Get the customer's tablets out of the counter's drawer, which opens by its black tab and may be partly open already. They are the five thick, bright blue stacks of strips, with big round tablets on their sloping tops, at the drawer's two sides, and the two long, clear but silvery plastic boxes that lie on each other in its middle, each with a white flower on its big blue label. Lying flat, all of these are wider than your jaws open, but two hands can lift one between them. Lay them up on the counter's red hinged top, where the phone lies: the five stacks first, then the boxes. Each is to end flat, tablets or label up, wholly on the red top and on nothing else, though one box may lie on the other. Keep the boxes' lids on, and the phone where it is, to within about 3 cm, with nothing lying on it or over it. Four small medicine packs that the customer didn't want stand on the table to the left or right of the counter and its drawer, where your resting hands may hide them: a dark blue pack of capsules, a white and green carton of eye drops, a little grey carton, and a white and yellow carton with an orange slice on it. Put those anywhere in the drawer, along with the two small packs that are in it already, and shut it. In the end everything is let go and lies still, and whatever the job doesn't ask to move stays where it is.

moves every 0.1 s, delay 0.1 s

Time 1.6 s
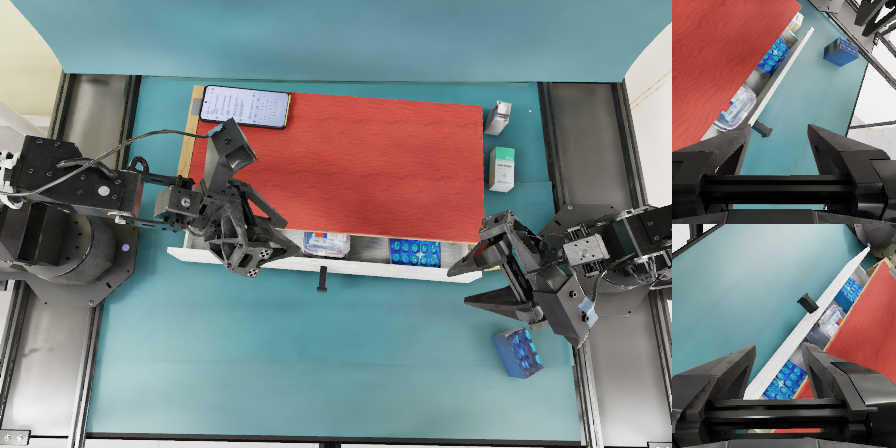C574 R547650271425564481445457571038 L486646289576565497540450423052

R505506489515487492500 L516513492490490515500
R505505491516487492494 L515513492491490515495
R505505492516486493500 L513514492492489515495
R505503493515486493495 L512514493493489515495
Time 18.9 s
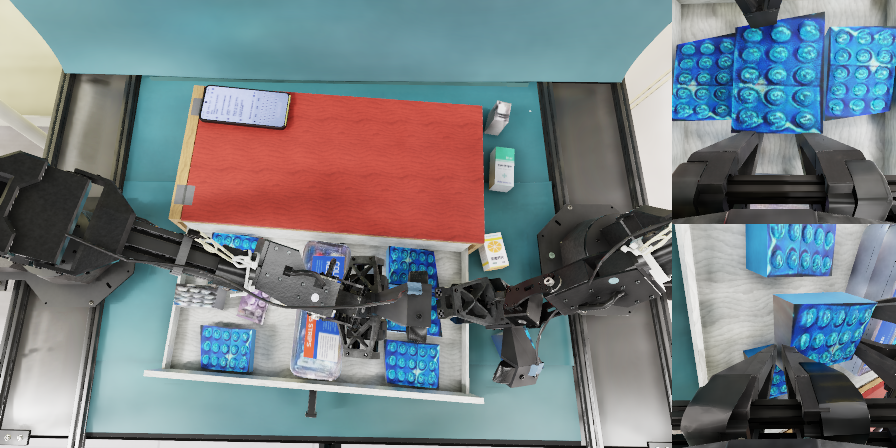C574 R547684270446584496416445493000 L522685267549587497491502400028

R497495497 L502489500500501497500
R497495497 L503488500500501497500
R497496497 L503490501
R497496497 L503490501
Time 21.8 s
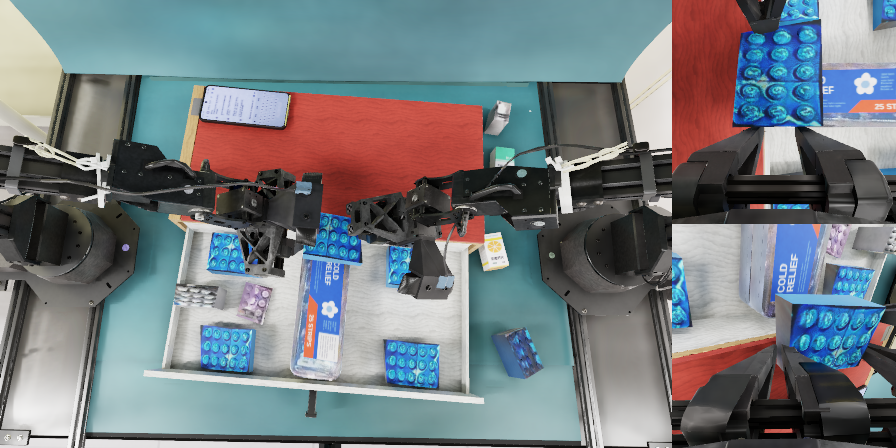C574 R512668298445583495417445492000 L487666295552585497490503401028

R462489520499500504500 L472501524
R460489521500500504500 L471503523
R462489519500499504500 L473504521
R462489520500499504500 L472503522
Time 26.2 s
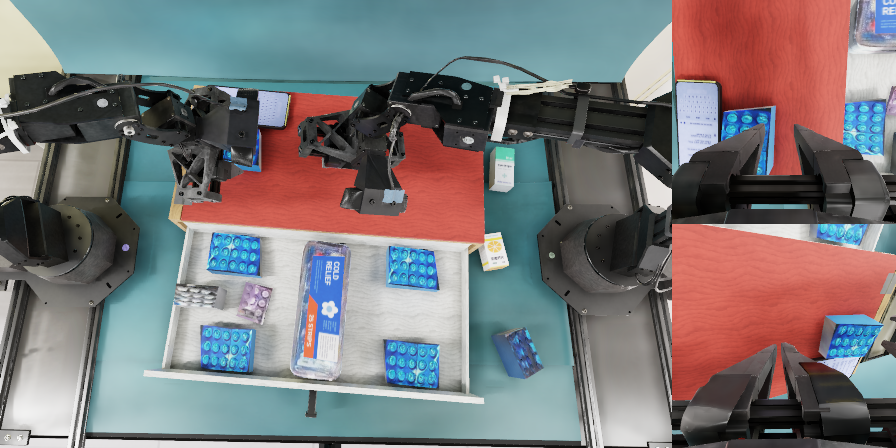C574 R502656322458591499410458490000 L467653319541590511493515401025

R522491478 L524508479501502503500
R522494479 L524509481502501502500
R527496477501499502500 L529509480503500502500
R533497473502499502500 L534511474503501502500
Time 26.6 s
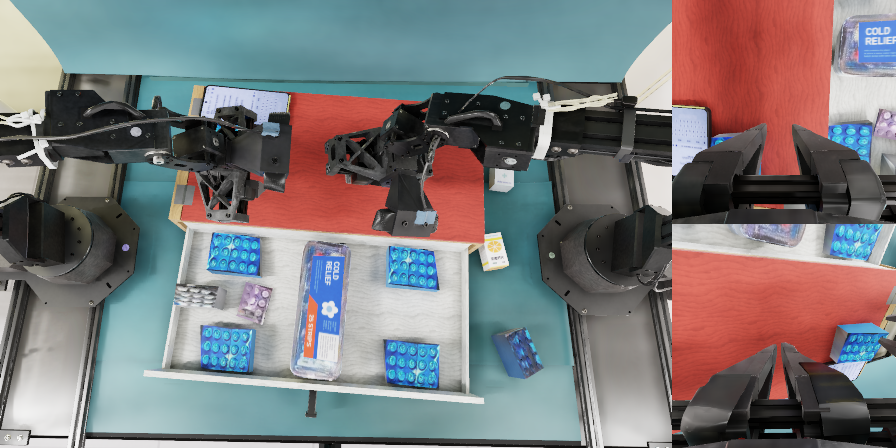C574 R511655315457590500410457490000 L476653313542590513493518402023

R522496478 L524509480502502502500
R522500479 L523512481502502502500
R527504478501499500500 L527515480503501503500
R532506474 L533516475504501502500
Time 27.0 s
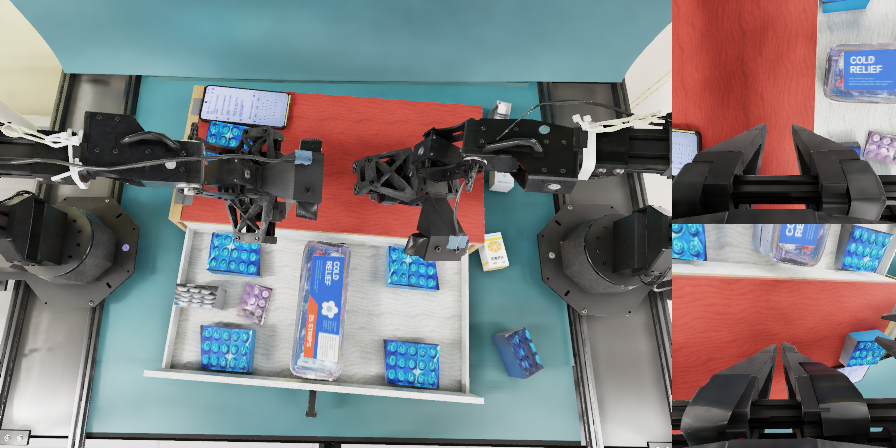C574 R520656309456590502411457489000 L485654306542589516493521402023

R522503480 L523513480503502502500
R521507481501499501500 L522516481503501502495
R526512480 L526519481503500502495
R531514475502498501500 L531523476504501502500
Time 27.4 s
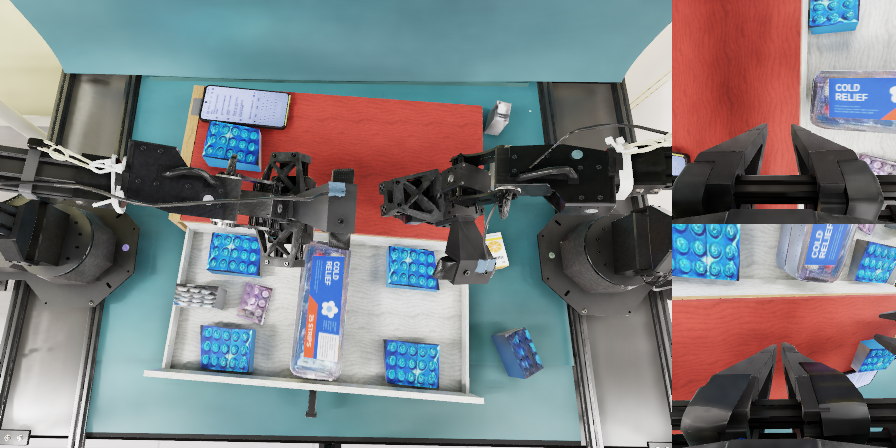C574 R529659302456590503411457489000 L495657300542589519493524403020

R521510481 L520517481503502502500
R520512482 L519520482503501502500
R524518482 L524522482503500502500
R528522477501499500500 L528527479504500502500
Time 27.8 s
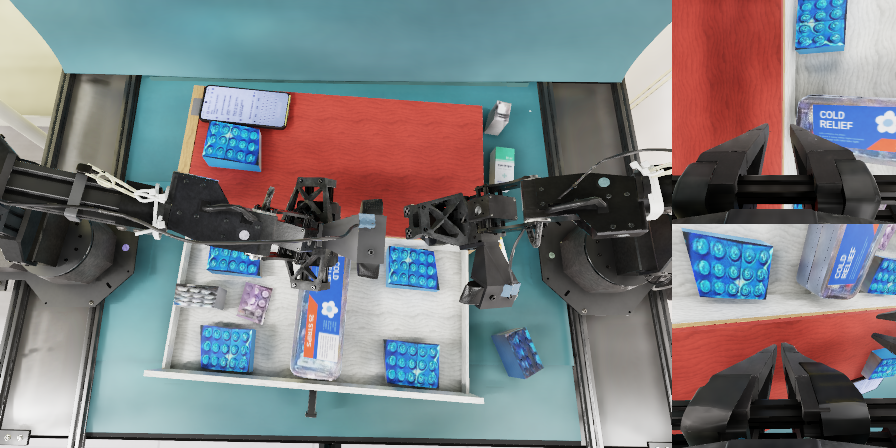C574 R537663296455589505411456488000 L503662294542588522493527404019

R519515483 L518520482503501502500
R518515485 L516520483503501502500
R520517486502499499500 L517520485503501502500
R520517484 L517522485503501502500
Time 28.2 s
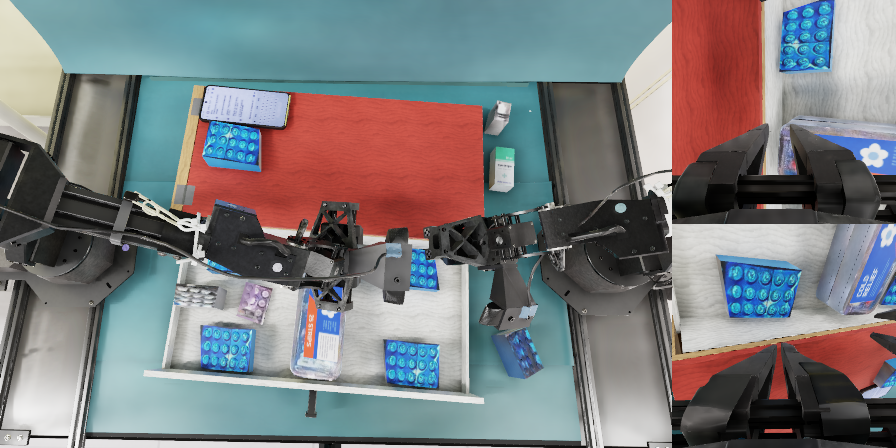C574 R544669291455589506411456488000 L511668288542587525492530405019

R518515485501497499500 L515519485503501501500
R514512489 L512516487
R512511491 L509514489
R510509492501499500500 L507512491
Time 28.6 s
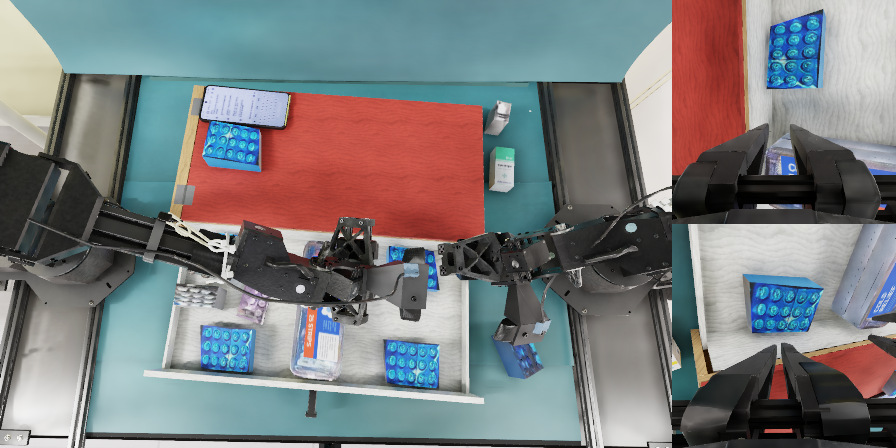C574 R550673287455589506411456487000 L516673284542587527492533406019

R509508493 L506510491502500502500
R508508494 L505510492
R507507494 L504510492
R507507494 L504510492
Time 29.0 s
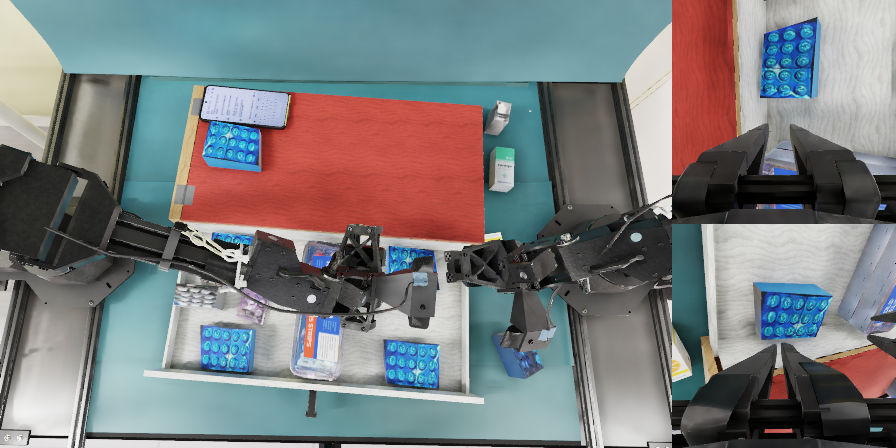C574 R552676285455589507411456487000 L519675283542587528492534406019

R507506494 L503509494
R505505496 L501507494
R504504497 L499505495
R502502498 L498505496
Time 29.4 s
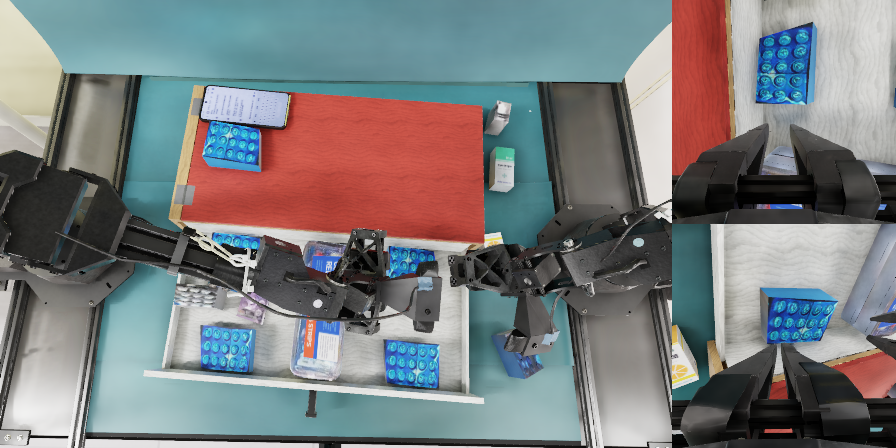C574 R554677284455589507411456486000 L520676282542587528492534406019

R502502498 L499504496
R502502498 L498504496
R502502498 L499504497
R502502498 L499502498
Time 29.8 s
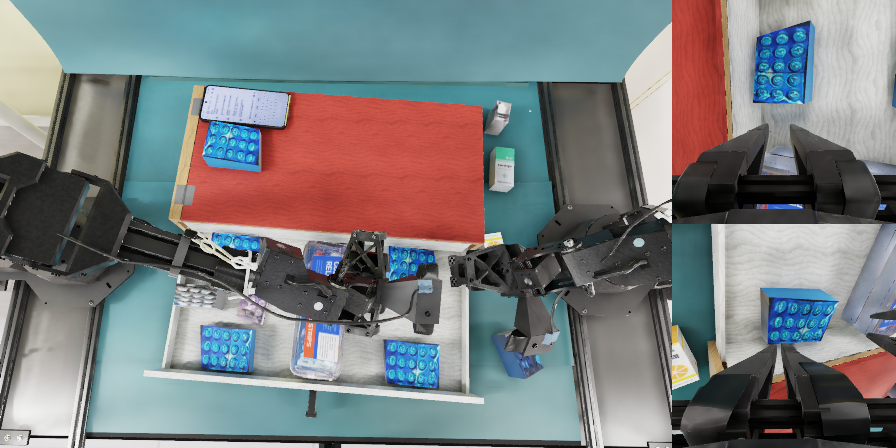C574 R554677284455589507411456486000 L520677281541587528492534406019

R502502499
hold
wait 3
R500514499 L500513501
R499526498 L500525502501501500500
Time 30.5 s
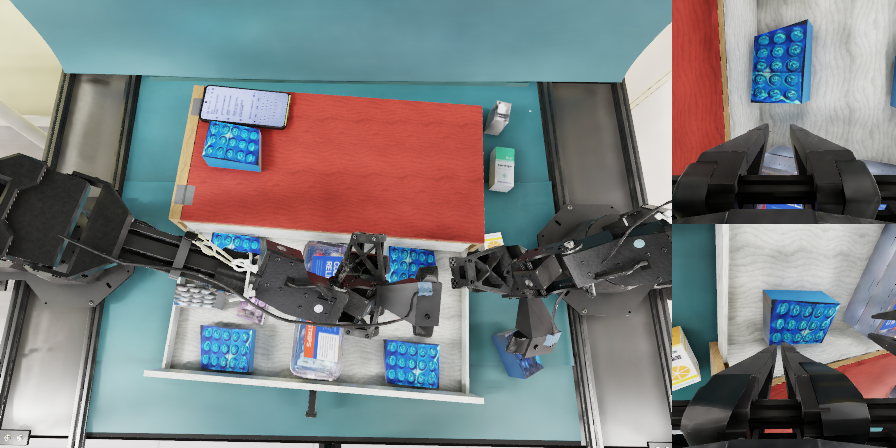C574 R554678283455589507411456486000 L520678281541587528492534406019

R499521497501500500500 L499522502
R499519499 L498522502
R499519500 L499521501
R499520501 L498523502
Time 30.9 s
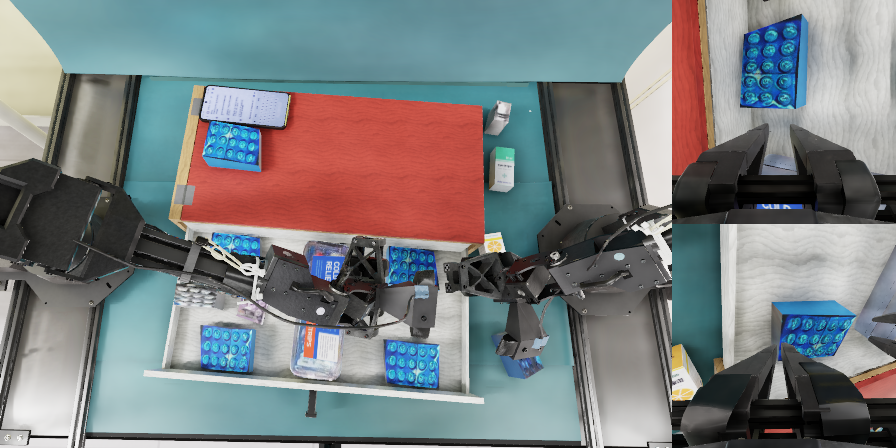C574 R554686283455589507411457487000 L521685281542586528491535407019

R499516502 L498520503
R498513502 L499516503
R497510503 L499513503
R498509504 L500511504
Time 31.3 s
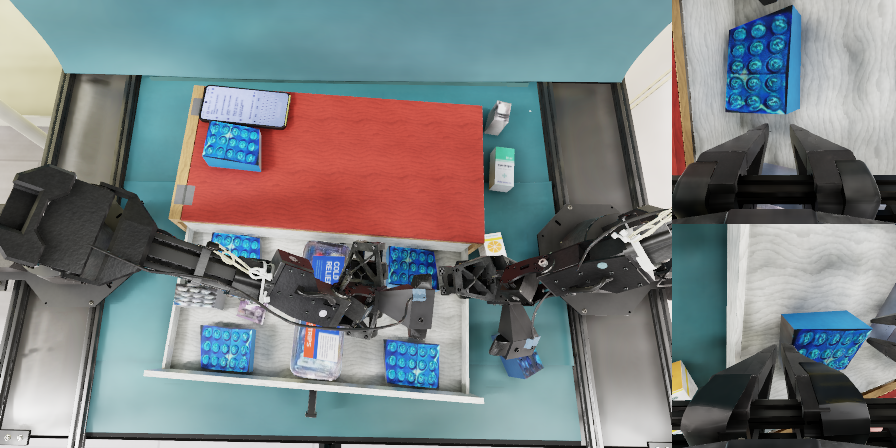C574 R553691282455589507411457485000 L521690281542586528490535407019

R498508505 L500510505
R499506505 L499509505
R497505504 L501507507
R497506505 L502507507
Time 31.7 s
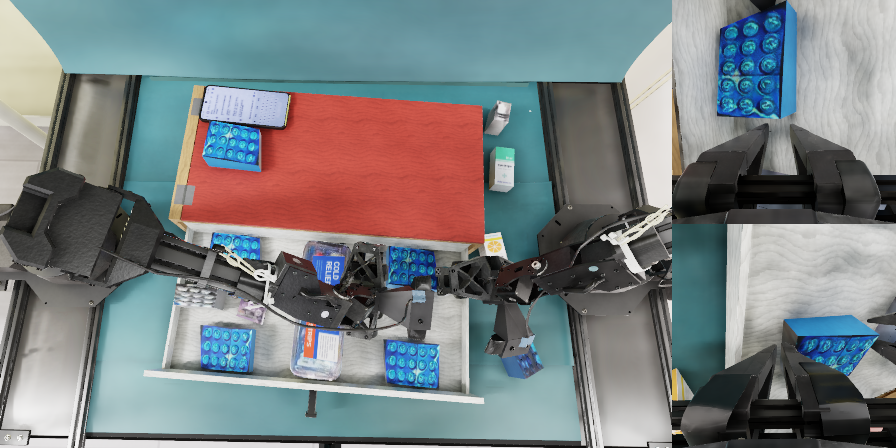C574 R553694283455589507411457485000 L522693281542587528490535407019

R498504505 L502505506
R498501504 L502502505
R499500503 L502499504
R499500503 L502499503
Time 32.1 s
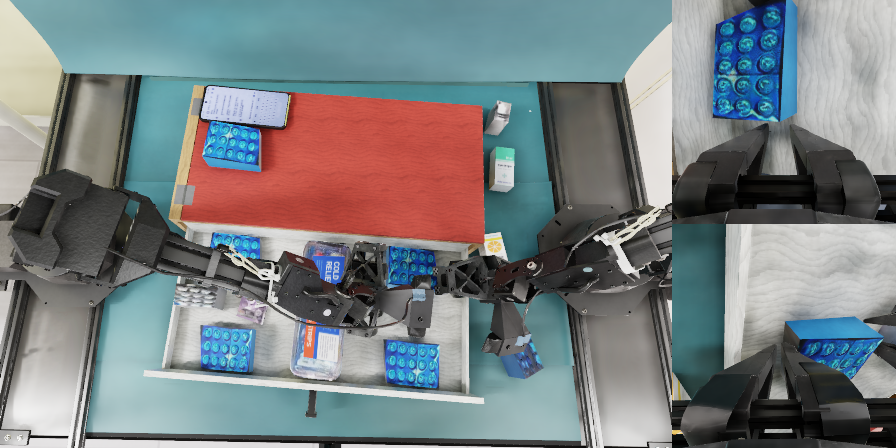C574 R552695283455589507411457484000 L522695281541587528490535407019

R499500503 L502499503
R499500503 L502499503
R500499503 L501498503
L501498502
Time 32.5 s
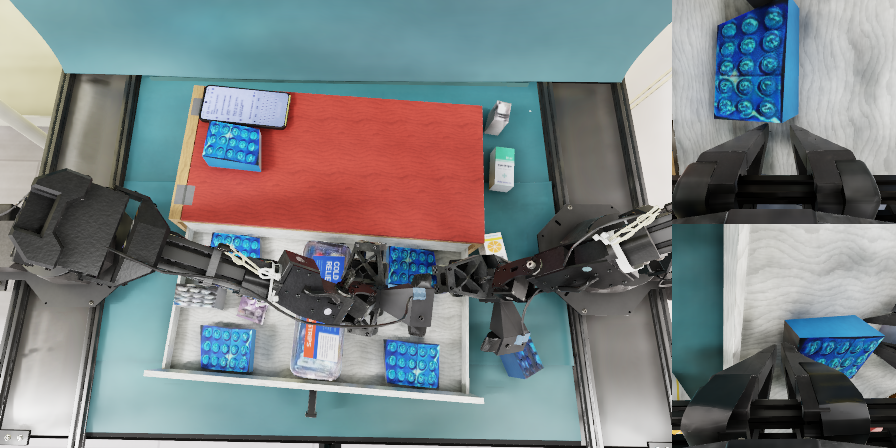C574 R552695284455589507411457485000 L522695282541587528490535407019

hold
hold
hold
hold
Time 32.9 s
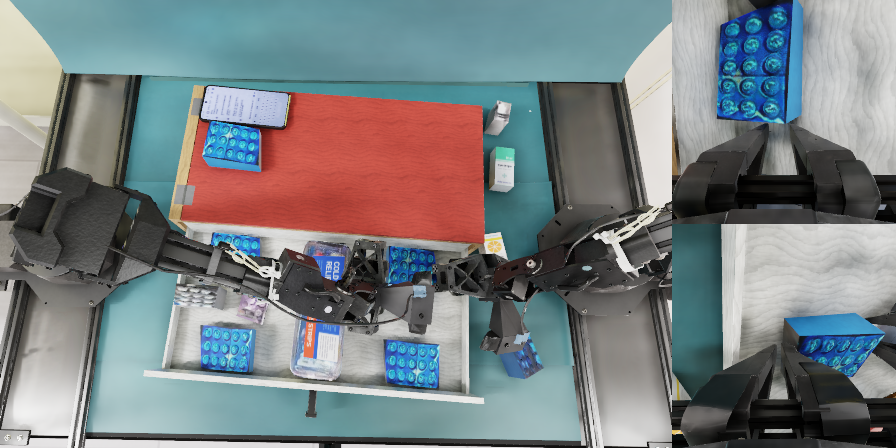C574 R552695284455589508411457486000 L522695282541587528490535407019

hold
hold
R497501500 L504499500
R492500499 L507499499
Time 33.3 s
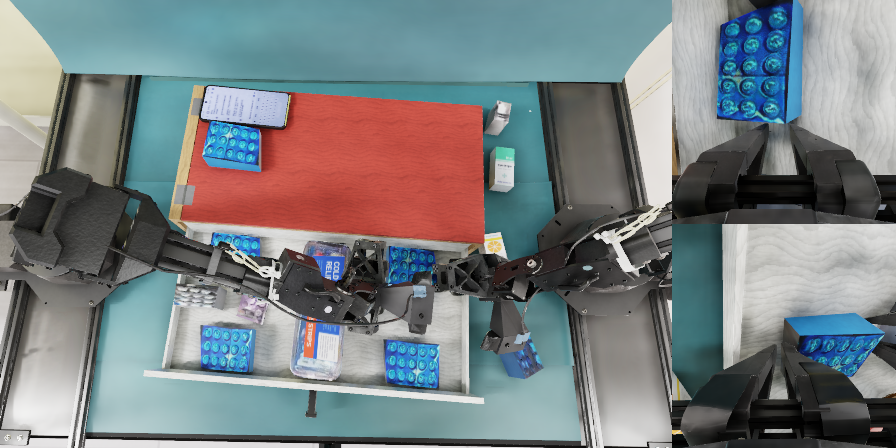C574 R552695284455589507411457486000 L522695282541587528490535407019

R489500499 L509501500
R485499498 L509503501
R487497498 L505502500
R488496497 L503500499
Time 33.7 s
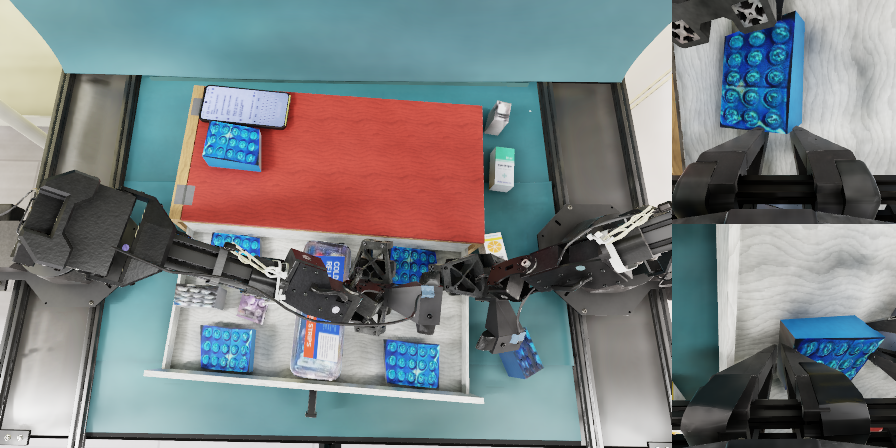C574 R551696284457590508410458485000 L525694282541587528491535407019

R488493495 L500497497500501499500
R488490494499500504500 L497492495500501497500
R489478493499500508500 L498480494500501493500
R490467492499500512500 L499468493500501490500
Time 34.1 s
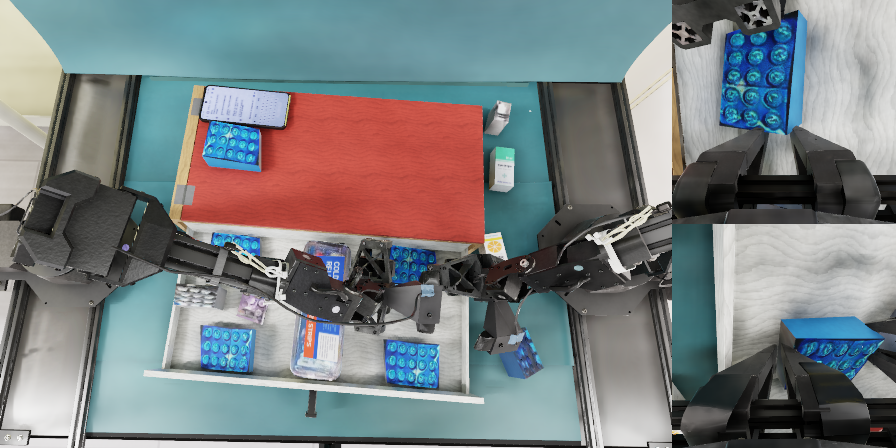C574 R550695284456590508410458486000 L524694283541586529492535407019

R492462492499499512500 L501462493500501489500
R495464494499499511500 L503462495500502489500
R496476496499499508500 L503473497500502492500
R496487496499499504500 L502484498500501495500
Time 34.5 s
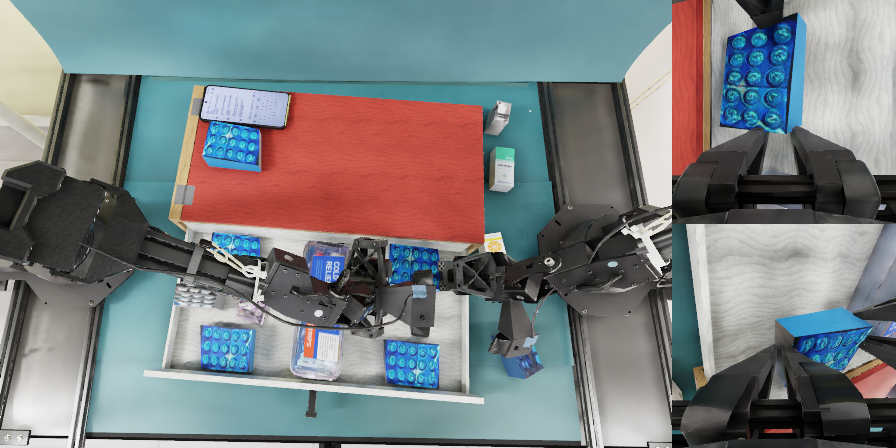C574 R550685283446584508416447487000 L524684281549582529495536407019

R495493496 L502491498500501497500
R495495496 L502492497
R495496496 L501493498
R495496496 L501492498
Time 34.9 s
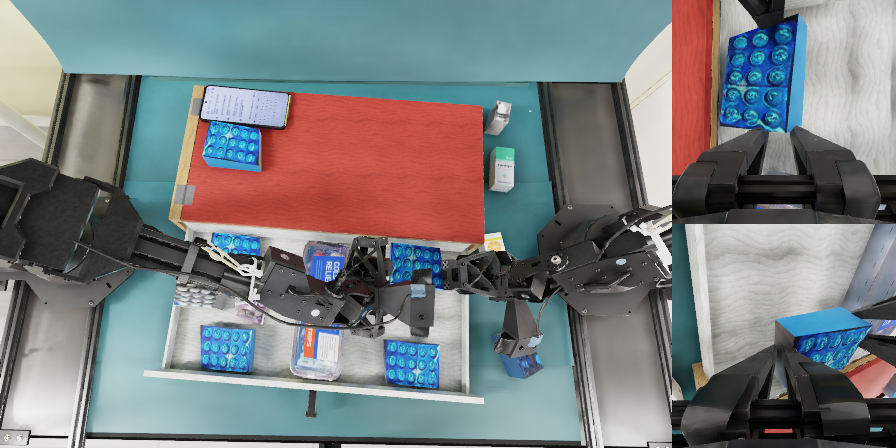C574 R550684283445583508417446487000 L524683281551581529496536407019

R495496496 L501493498
R495496497 L501495499
R496496497 L501497499
R496497498 L501498500
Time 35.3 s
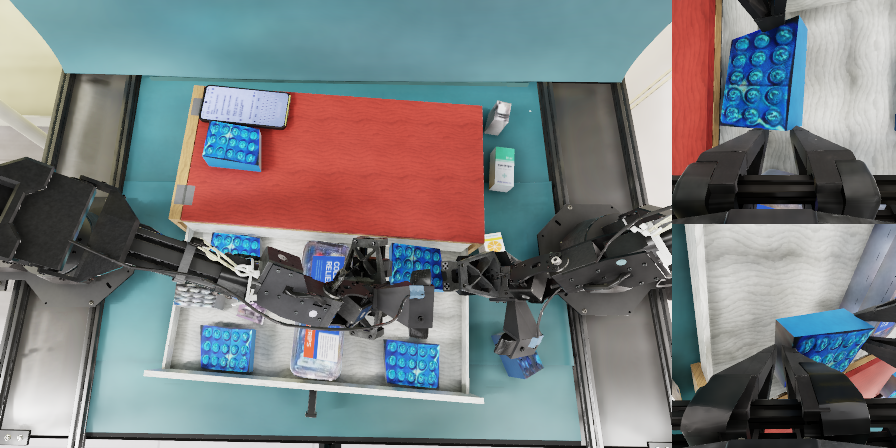C574 R550684283445583508417446486000 L524682280552581529495536407019

R496497498 L502497499
R496497498 L501498500
R496497498 L501498500
R496497498 L501498500
R496497498 L502497500
R497497499 L502497500
R496497499 L502497500
R496497498 L502498500
R496497498 L502497500
R496497499
R496497499 L502497500
R496486498 L502487500
R496475499 L502478500
R496460499 L501462500
R496451499 L501453501
R482454503499501502500 L487456505
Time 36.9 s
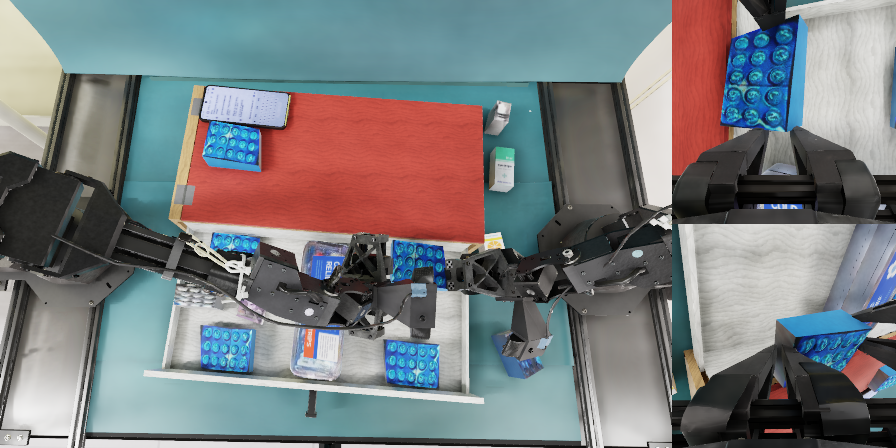C574 R549675282445583507417446485000 L524674280552580529495536407019

R468462507 L473465509499500498500
R458477511 L464481513
R456489513499502502500 L462495515
R460496511 L467503514
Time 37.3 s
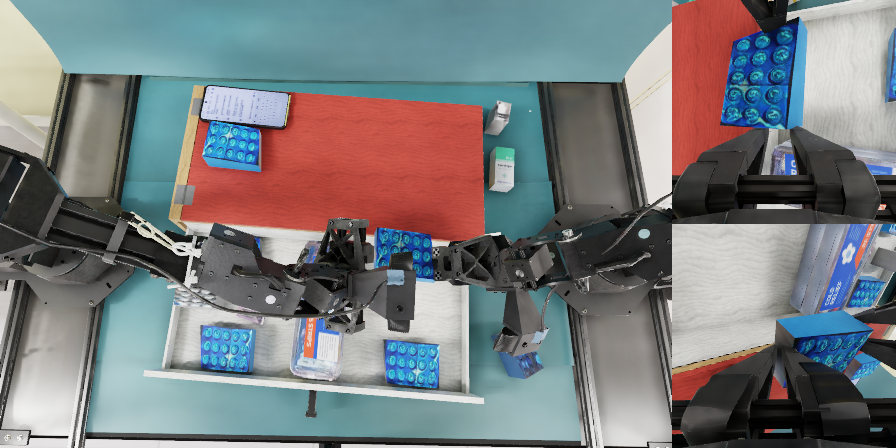C574 R540663285444582507418445484000 L514661282554579527495536407019

R460498511 L467505515
R458498512 L465504515
R460497512 L467504514
R459496512 L467504514
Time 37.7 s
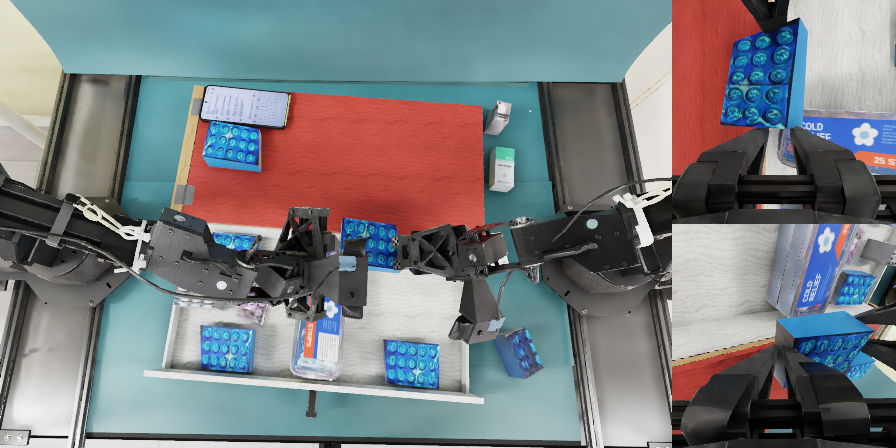C574 R525663289444582507418445484000 L499661287554579527495535407019

R458497512 L466504514
R460497511499501502500 L468505514501499500500
R459496512499501503500 L468505514
R457495512499501503500 L466506514
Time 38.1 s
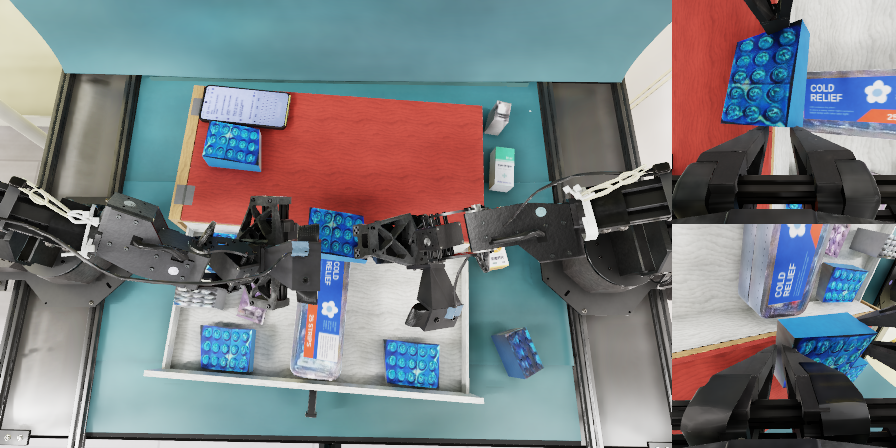C574 R514664292444583508418446484000 L488661290555579528496536407019

R460495512499501503500 L469506513
R460495511499501503500 L468506512
R458495511499501503500 L467507513
R460495511 L470508512500500500500
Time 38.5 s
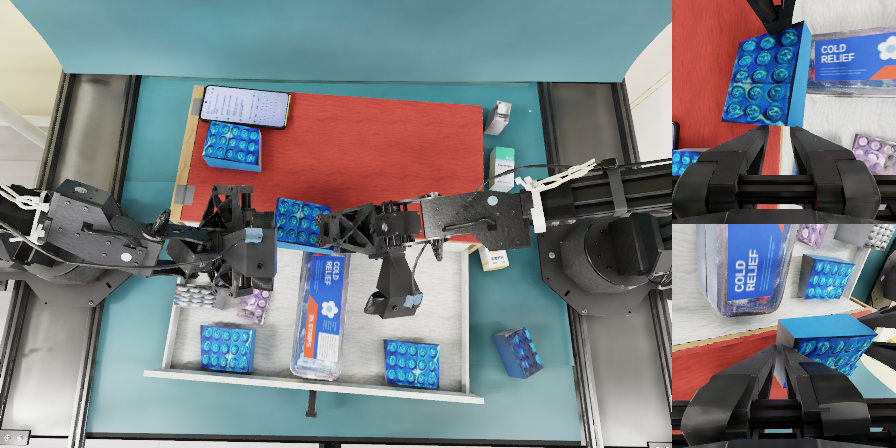C574 R501664296443582508418445485000 L475661294555579528496536407019

R459495511 L469509512
R457495511499500503500 L467511511
R460495510499500503500 L469511511
R459494510499501504500 L469511510
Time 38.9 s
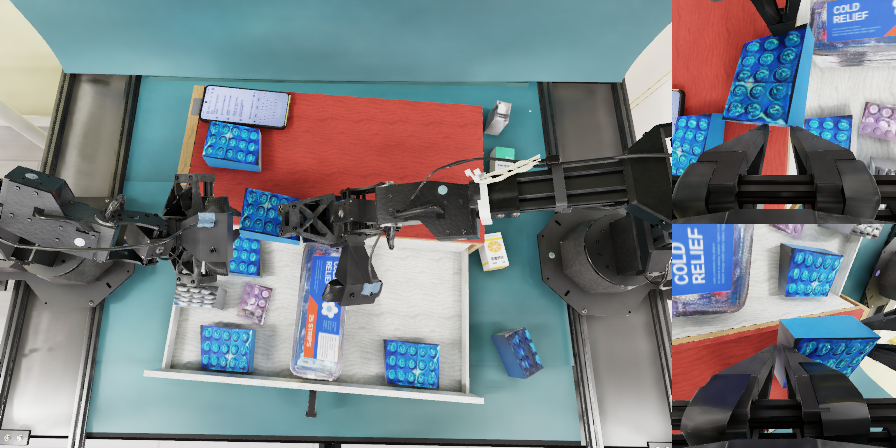C574 R487667301444583508417446485000 L461662299557578528497535406019

R456494510499501504500 L467511511
R459492509499500504500 L469511510
R464490518499500504500 L475510518
R467488526499500505500 L479510526
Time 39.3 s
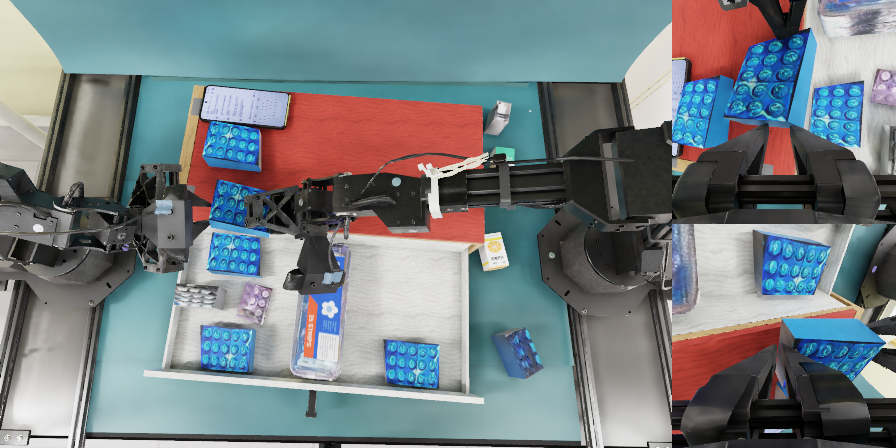C574 R476669304445583508417446485000 L450663303557577528497536407019

R476486522499500505500 L487510521
R486490515499500503500 L496515514499499504500
R493495508499500501500 L502520506499501507500
R495498504499500499500 L502524503499501509500
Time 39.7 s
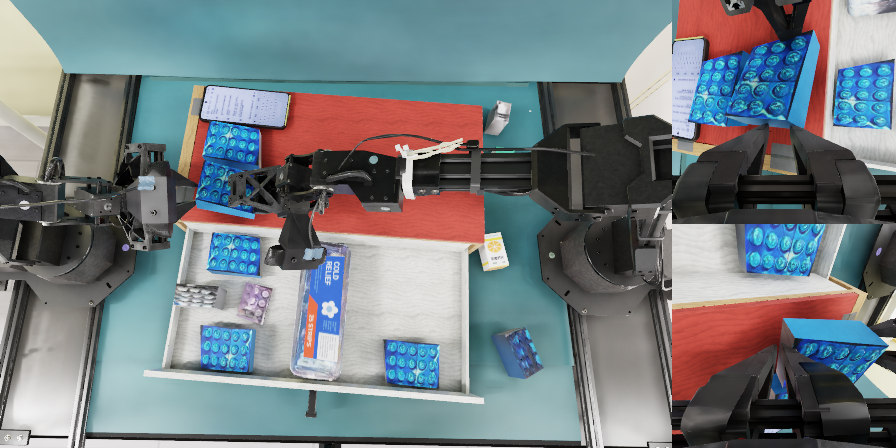C574 R471671312446584508416447486000 L445664311557577530499537407019

R495500501499500497500 L501526499498501511500
R496498498500500496500 L501524496498502512500
R496497498500500496500 L500523496498501513500
R497498497500500496500 L500518496499501512500
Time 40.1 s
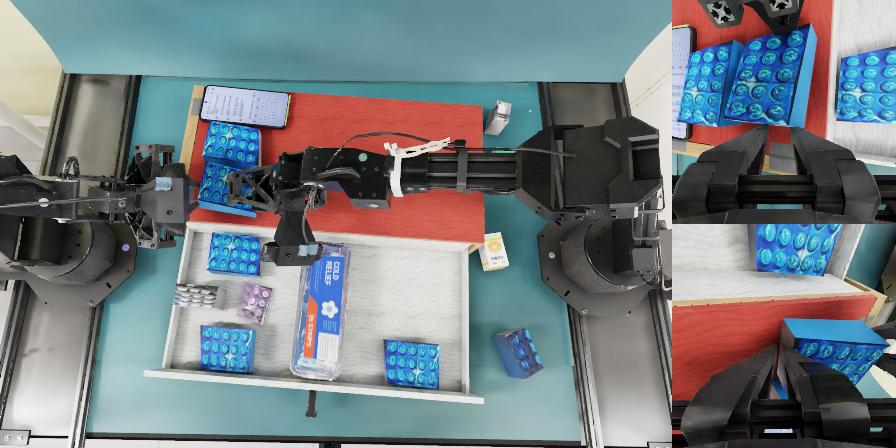C574 R471674314452587508413453486000 L445669312550581530495537407019

R500499497499500496500 L501513497499501511500
R503498496 L498510496499501508500
R506497496 L496509496499501506500
R508496496 L493508496499501505500
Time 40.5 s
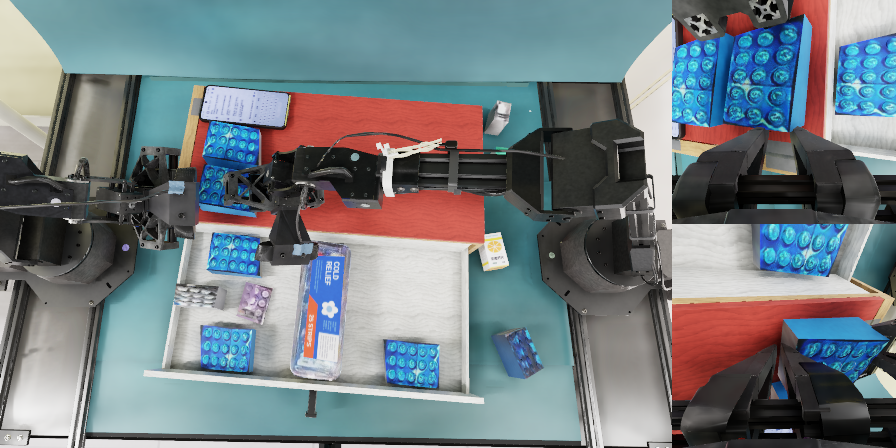C574 R471674314455589508411457486000 L444671312545584530493536407019

R510493496 L491508497499501506500
R512487496 L489503497499500506500
R512479497 L488499498499500507500
R510469494498502500514 L491491494499502507500
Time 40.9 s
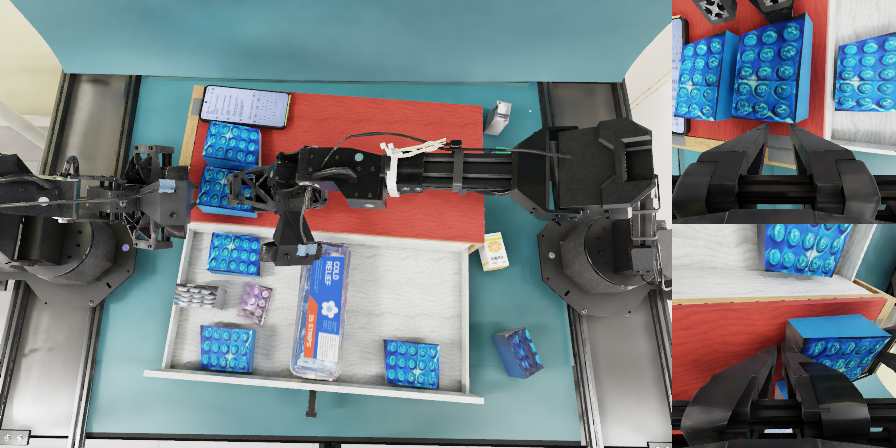C574 R473674314456589508411457486000 L443668312546584529493537407018

R507460492497504501505 L494484492499503507500
R504466483493510501500 L497491483500508506495
R500473475490514501500 L498501476501512507495
R500480470488516501505 L499507472502515507500
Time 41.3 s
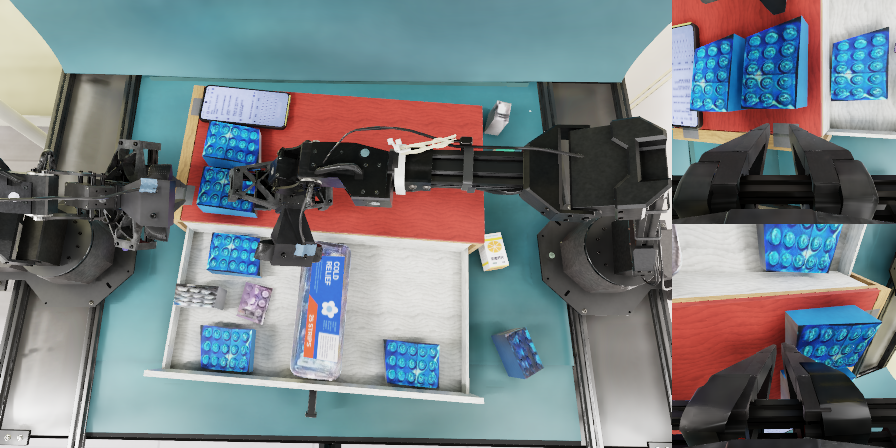C574 R475668311459591507409459497001 L441661309547584527487537408016

R500485469488517501506 L498509472502515507500
R500489471488518500506 L497510473503515507500
R500491472488517499505 L496512474503515508500
R501492471488517499505 L495513474504514508500
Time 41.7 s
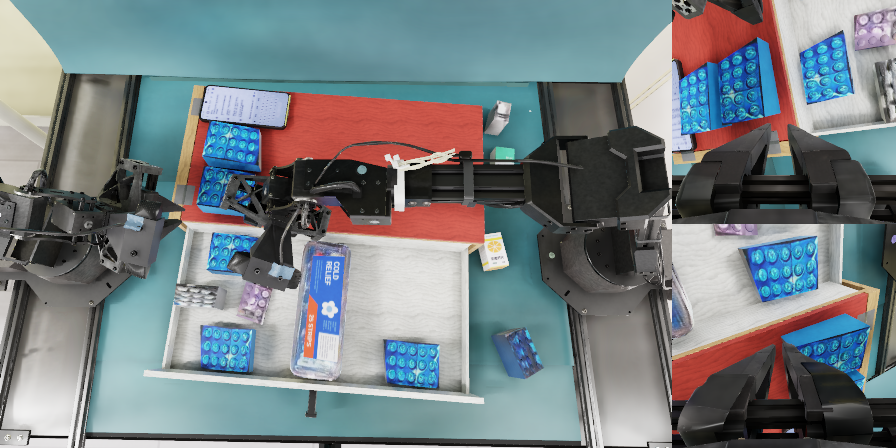C574 R475666301460592503411461523003 L441660299552583520470540413014

R501492472488517499500 L495513474504514508500
R500492471488517499500 L495514474505515508500
R500492471488517499500 L495514475505515508500
R500493471487517499500 L495514475505514508495
